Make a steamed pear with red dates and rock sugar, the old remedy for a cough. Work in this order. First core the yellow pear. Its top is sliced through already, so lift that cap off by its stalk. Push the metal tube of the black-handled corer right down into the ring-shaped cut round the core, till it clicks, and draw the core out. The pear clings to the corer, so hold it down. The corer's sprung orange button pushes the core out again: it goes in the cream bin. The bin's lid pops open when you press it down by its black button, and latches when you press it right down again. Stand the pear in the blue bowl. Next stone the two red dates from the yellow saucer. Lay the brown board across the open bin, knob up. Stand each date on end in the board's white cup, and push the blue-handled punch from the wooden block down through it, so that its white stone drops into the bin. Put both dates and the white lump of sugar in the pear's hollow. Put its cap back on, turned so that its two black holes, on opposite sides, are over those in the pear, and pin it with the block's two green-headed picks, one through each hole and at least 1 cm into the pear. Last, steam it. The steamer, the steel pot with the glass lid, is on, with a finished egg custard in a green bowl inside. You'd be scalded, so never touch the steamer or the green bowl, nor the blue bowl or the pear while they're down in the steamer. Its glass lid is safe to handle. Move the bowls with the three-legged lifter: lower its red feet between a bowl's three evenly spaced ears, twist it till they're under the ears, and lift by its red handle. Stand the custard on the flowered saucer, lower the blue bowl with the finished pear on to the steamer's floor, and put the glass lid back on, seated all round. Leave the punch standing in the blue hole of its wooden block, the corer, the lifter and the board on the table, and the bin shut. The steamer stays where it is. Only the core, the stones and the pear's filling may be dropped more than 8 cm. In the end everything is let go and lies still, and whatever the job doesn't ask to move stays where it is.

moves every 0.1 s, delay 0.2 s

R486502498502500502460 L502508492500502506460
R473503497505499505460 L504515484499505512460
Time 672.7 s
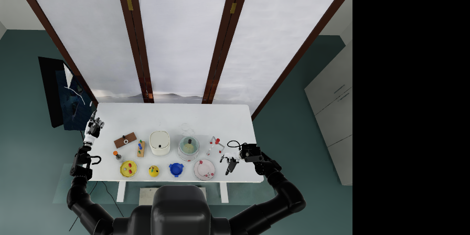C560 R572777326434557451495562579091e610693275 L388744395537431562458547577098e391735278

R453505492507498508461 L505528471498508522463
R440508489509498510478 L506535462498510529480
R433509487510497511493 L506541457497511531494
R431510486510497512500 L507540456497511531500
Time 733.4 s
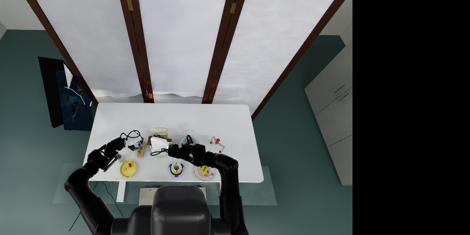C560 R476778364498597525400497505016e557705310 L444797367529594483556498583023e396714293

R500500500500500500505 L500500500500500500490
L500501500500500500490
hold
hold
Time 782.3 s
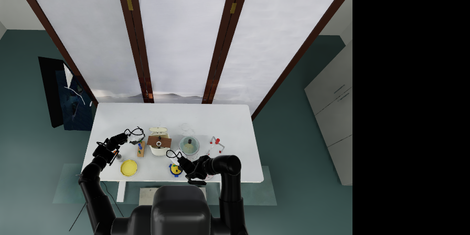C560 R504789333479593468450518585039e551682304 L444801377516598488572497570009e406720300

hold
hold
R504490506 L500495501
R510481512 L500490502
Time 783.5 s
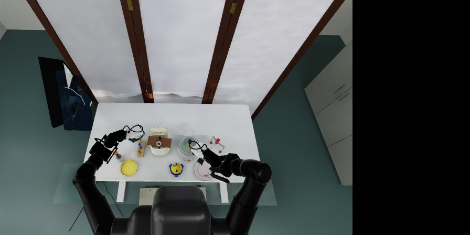C560 R535778343468591474460512591040e577674295 L445789376516598487573498569009e402712298

R554485538503510506500 L524449466501505499495
R553487539503510506500 L524448464501505499495
R549490536503509505500 L532454461500506500495
R544492530502508504500 L538461460500506500495
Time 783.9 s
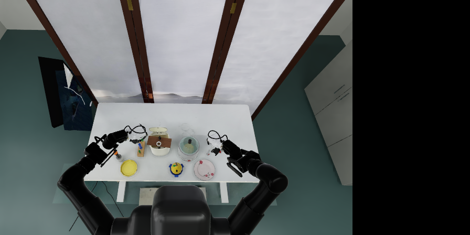C560 R556771357458589483470505595040e589676289 L453770365515598486576498565009e395701292

R531495520501506503500 L547475459501506500495
R520497513501504502500 L552486459501506500495
R509499505 L557502460500507500495
R503500501 L559512465500507500495
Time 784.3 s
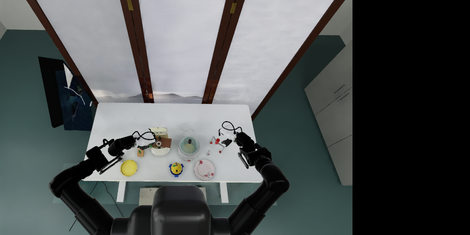C560 R571768368452587489479501598040e593680289 L470757349514598486580497559009e394695290

R500500500 L555531476499507500495
L550544486499507500495
L539550495498506500495
L533549499498505500495
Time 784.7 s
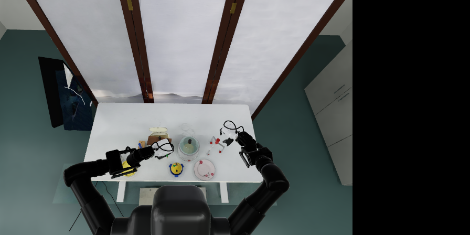C560 R573768369451587490480500598040e593681289 L490761339513598486585496553009e403697298

L518538500499503501495
L508527498
L502513499
L501505498
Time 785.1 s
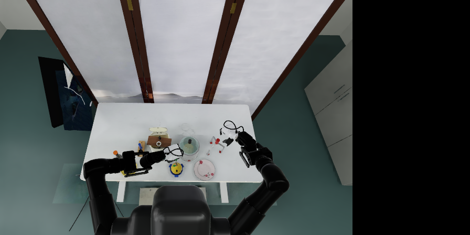C560 R572768369451587490480500598041e593681289 L503781339512598484588497547009e415708306

hold
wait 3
L500504501499500501495
L500508501499500503495
L499510500
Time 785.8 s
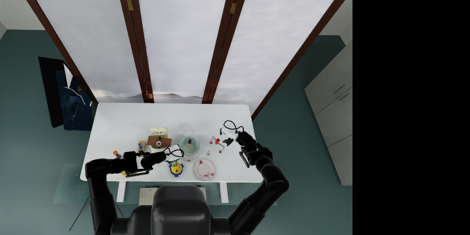C560 R572768369451587490480500598041e593681289 L504783338511598484588498547009e416710306

L500509499
L500510500
L500511500
L499511499
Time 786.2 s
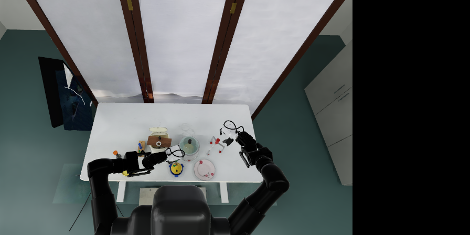C560 R572768369451587490480500598041e593681289 L504786339509598483588500547009e418711307

L499512499
L500508499
L500503499
hold
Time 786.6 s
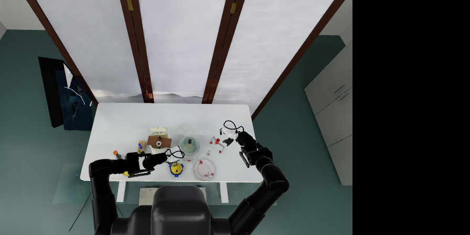C560 R572768369451587490480500598041e593681289 L504790339509598483588500547009e418713307

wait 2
L500500500500500500527
L500500500500500500527
L500500500500500500516
L500500500500500500506
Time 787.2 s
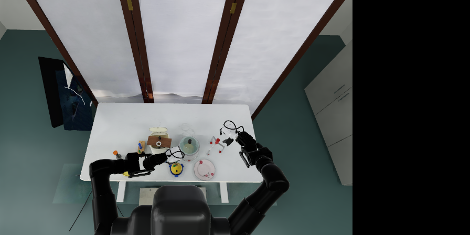C560 R572768369451587490480500598041e593681289 L504791339509598483588500547017e419713307

hold
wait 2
L499490499
L498480499
L483482492501496498500
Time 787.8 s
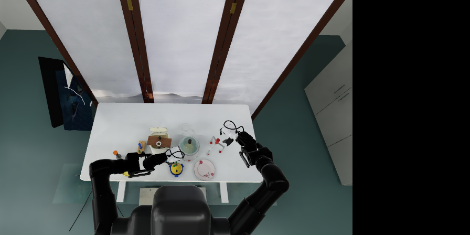C560 R572768369451587490480500598041e593681289 L504790338509598483588500547025e418713306

L468491483500493496500
L450498484498491495500
L439500491498489495500
L444501501499490497500
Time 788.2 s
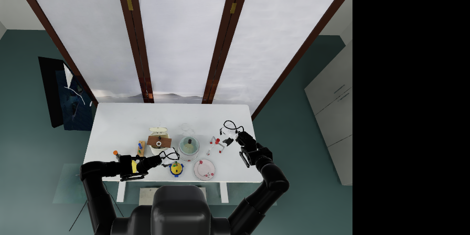C560 R572768369451587490480500598041e593681289 L495785334514598484586497552025e408710302

L456501506499492498500
L462501511500493497500
L461502514500492497500
L452508525499490496500
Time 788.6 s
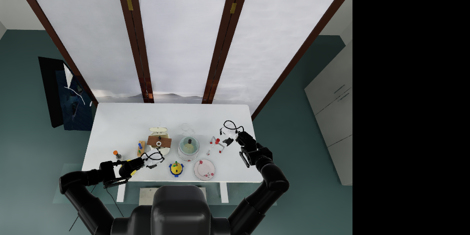C560 R572768369451587490480500598041e593681289 L476785334521596484579493562025e393708290

L446513534499488495500
L448517538499488496500
L458518536499489496500
L472515527499493497500
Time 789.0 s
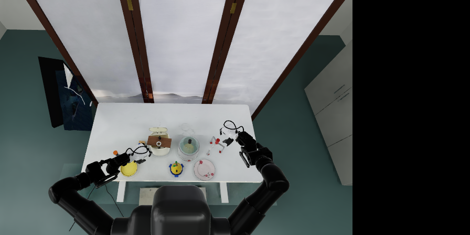C560 R572768369451587490480500598041e593681289 L457788344530595487569488572025e387708284

L484510518499496498500
L494504509
L498501503
hold
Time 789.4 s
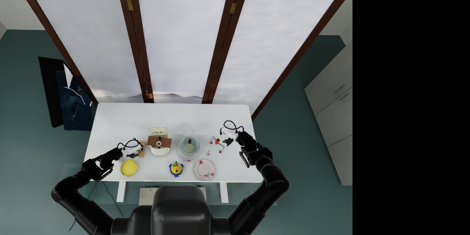C560 R572768369451587490480500598041e593681289 L447793354534593488562487578025e388711284

hold
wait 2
L498509505498500501500
L496518510496500501500
L495521509
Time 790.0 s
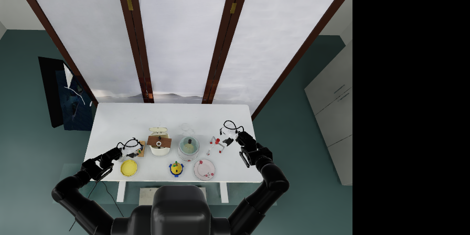C560 R572768369451587490480500598041e593681289 L446794355535593488561487578025e388712285

L495520507
L497512503
L499505500
hold
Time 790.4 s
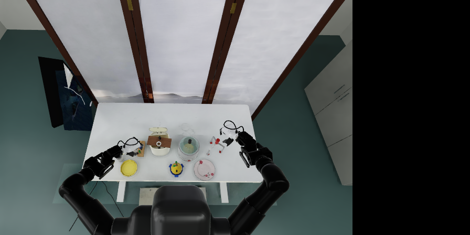C560 R572768369451587490480500598041e593681289 L444801358534593485561490578025e391716288

hold
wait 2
L500500500500500500471
L500500500500500500471
L500500500500500500494
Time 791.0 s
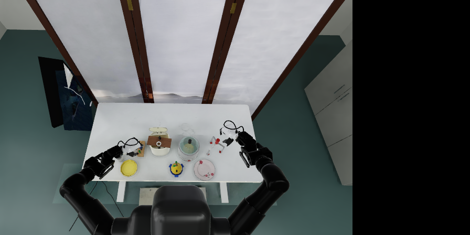C560 R572768369451587490480500598041e593681289 L444801358534593485561490578018e392716288

L500500500500500500495
L500500500500500500495
L500495501
L500490502
L500486503
L500485503
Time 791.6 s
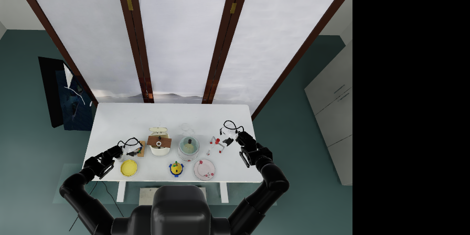C560 R572768369451587490480500598041e593681289 L444801358534593485562490578010e391716288

L500484502
L500484502
L502477501
L504471500
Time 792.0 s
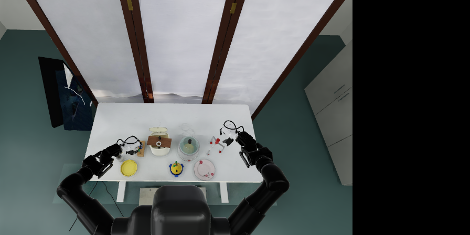C560 R572768369451587490480500598041e593681289 L444795359534593485562490578010e390713287

L518473493501503499495
L531480484501506500495
L546484476501510500495
L553483473502511499495
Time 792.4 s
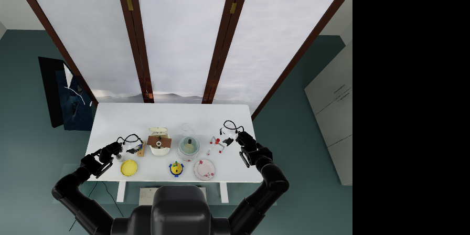C560 R572768369451587490480500598041e593681289 L449786356533593484564490577010e389708286

L557485469501512499495
L557488468501512500495
L558492468501512500495
L559495467501512499495
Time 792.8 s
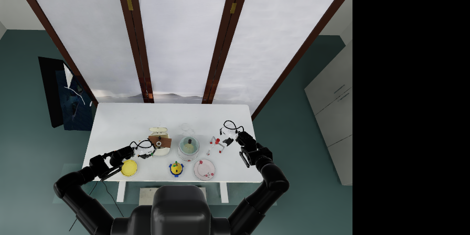C560 R572768369451587490480500598041e593681289 L470781345531593481574489566010e392707289

L557498468501511499495
L555500469500511500495
L544501475500509500495
L534500481500507499495
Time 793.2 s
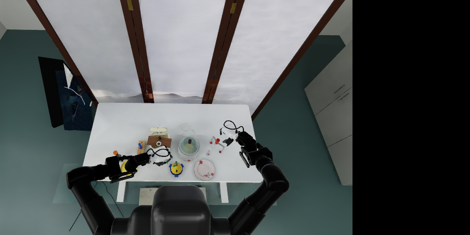C560 R572768369451587490480500598041e593681289 L493780333528593477583488554010e400709297

L518506490500504500495
L508510496
L502508499
L501503499
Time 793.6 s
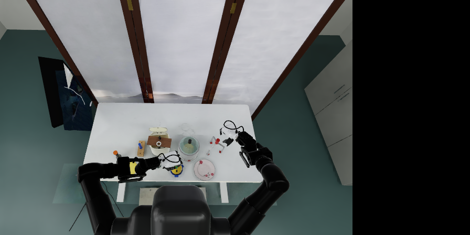C560 R572768369451587490480500598041e593681289 L504781327526593475588488547010e408712302

hold
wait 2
L500504500500500499495
L500508499500500498495
L500510499
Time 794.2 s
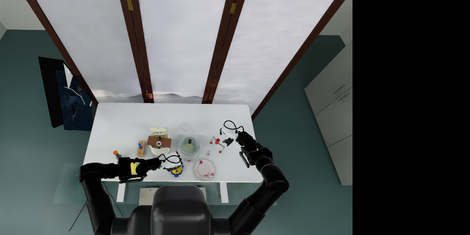C560 R572768369451587490480500598041e593681289 L505783327526593475588488547010e409713303

L500509499
L500509499
L500510499
L500511500
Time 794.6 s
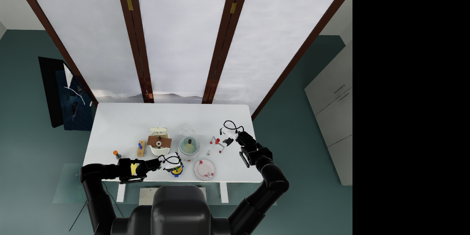C560 R572768369451587490480500598041e593681289 L505787326528593475587486547010e409715302

L500511499
L500506499
hold
hold
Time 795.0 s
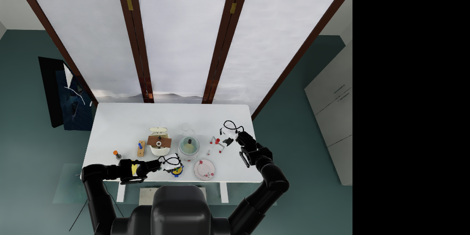C560 R572768369451587490480500598041e593681289 L505791326528593475587486547010e410717302

hold
L500500500500500500532
L500500500500500500532
L500500500500500500519
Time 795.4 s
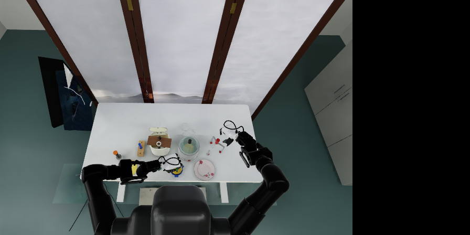C560 R572768369451587490480500598041e593681289 L505791326528593475587486547011e410718302

L500500500500500500506
hold
hold
hold
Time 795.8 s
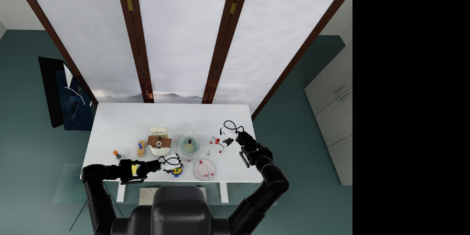C560 R572768369451587490480500598041e593681289 L505791326528593475587486547030e410718302

L499489502
L497479503501501500500
L497476504505501502500
L496480502507501504500
L494484507510503507500
L490487515514503509500
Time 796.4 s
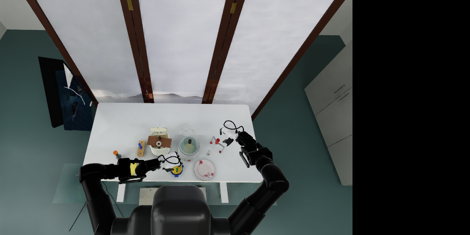C560 R572768369451587490480500598041e593681289 L504784327525594479588487545030e408713302

L484488527520504514500
L479489535525506517500
L478488540527507518500
L477490540526506519500
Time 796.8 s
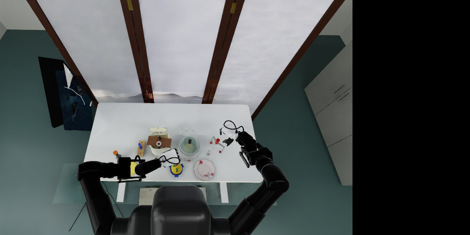C560 R572768369451587490480500598041e593681289 L498779336508600501592492538030e410706303

L477491541526506519500
L477492541526506519500
L479493537524505516500
L481494532521504514500
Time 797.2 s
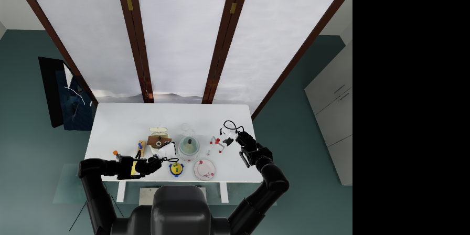C560 R572768369451587490480500598041e593681289 L488775353483590540596506528030e414699304

L486496521514503510500
L491497513509502507500
L496498507504501504500e507494501
L499499502e506494501
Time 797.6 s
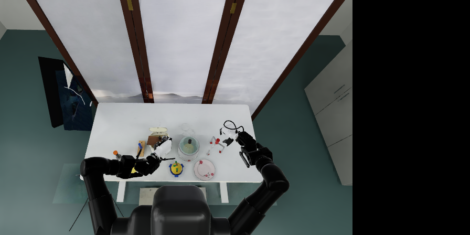C560 R572768369451587490480500598041e593681289 L481773364471573562595516526030e417698305

L501498501
hold
hold
hold
